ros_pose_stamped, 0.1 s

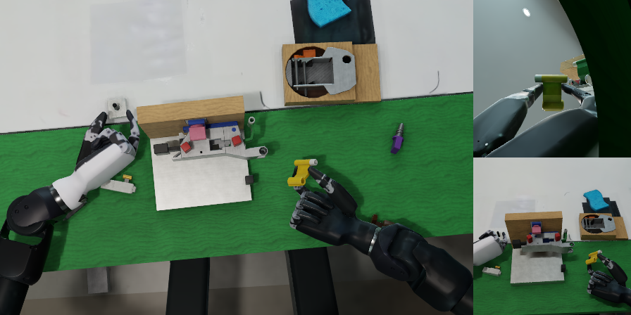R 425 -100 95, 71 45 54, 10 69 -71, 23, tips 6 96 172, 8 139 186, -6 94 121, -25 98 124, -43 98 120. L 542 224 55, 97 2 -25, 2 -100 2, 34, tips 5 114 164, 5 171 168, 14 113 108, 34 116 106, 51 119 104. Camera 306 23 1218, 13 -1 -99, -5 -100 0
right_pose: {position: {x: 0.4247, y: -0.0996, z: 0.0952}, orientation: {x: -0.340, y: 0.339, z: -0.196, w: 0.855}}
right_gripper: {position: 0.0233}
right_thumb: {thumb_x: 0.0065, thumb_y: 0.0961, thumb_z: 0.1721}
right_index: {index_x: 0.0082, index_y: 0.1388, index_z: 0.1861}
right_middle: {middle_x: -0.0064, middle_y: 0.0943, middle_z: 0.1206}
right_ring: {ring_x: -0.0246, ring_y: 0.0977, ring_z: 0.1237}
right_little: {little_x: -0.0429, little_y: 0.0984, little_z: 0.1200}
left_pose: {position: {x: 0.5422, y: 0.2236, z: 0.0552}, orientation: {x: -0.790, y: -0.015, z: -0.612, w: 0.001}}
left_gripper: {position: 0.0343}
left_thumb: {thumb_x: 0.0046, thumb_y: 0.1135, thumb_z: 0.1636}
left_index: {index_x: 0.0051, index_y: 0.1712, index_z: 0.1680}
left_middle: {middle_x: 0.0139, middle_y: 0.1127, middle_z: 0.1083}
left_ring: {ring_x: 0.0345, ring_y: 0.1157, ring_z: 0.1062}
left_little: {little_x: 0.0512, little_y: 0.1194, little_z: 0.1043}

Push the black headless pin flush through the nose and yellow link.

right_pose: {position: {x: 0.4247, y: -0.0996, z: 0.0954}, orientation: {x: -0.340, y: 0.339, z: -0.196, w: 0.855}}
right_gripper: {position: 0.0002}
right_thumb: {thumb_x: 0.0065, thumb_y: 0.0959, thumb_z: 0.1721}
right_index: {index_x: 0.0082, index_y: 0.1390, index_z: 0.1862}
right_little: {little_x: -0.0429, little_y: 0.0984, little_z: 0.1199}
left_pose: {position: {x: 0.5450, y: 0.2240, z: 0.0517}, orientation: {x: -0.791, y: -0.017, z: -0.611, w: 0.002}}
left_gripper: {position: 0.0326}
left_thumb: {thumb_x: 0.0046, thumb_y: 0.1138, thumb_z: 0.1635}
left_index: {index_x: 0.0051, index_y: 0.1720, index_z: 0.1680}
